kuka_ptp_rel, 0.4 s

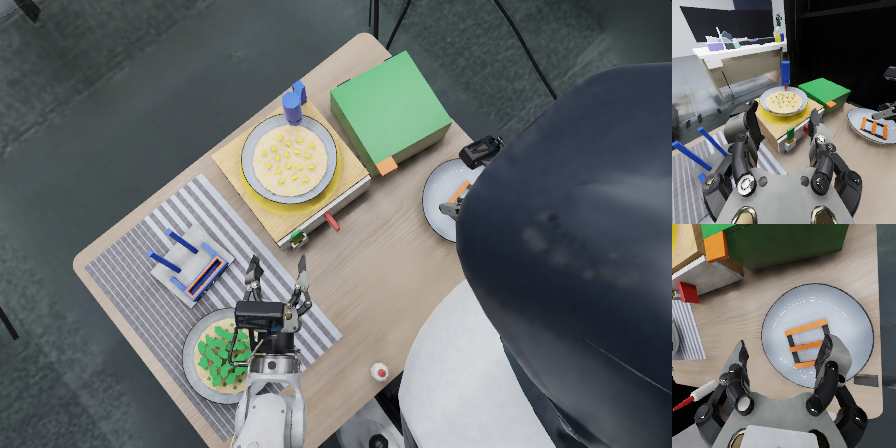R joints -60 -17 -4 -123 19 33 -30, 224 -221 80, 57 20 -80, -16 -92 -35, 97. L joints 88 -35 -36 -105 56 8 35, 330 122 232, 75 -67 0, -67 -75 0, 63. Camera 176 135 1134, 15 -13 -98, -65 -76 0

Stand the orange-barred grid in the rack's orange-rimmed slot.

R: PTP_REL {A1 4.78, A2 0.65, A3 -3.98, A4 -2.31, A5 -11.37, A6 11.48, A7 12.93}
R: GRIP(97.3)
L: GRIP(63.8)
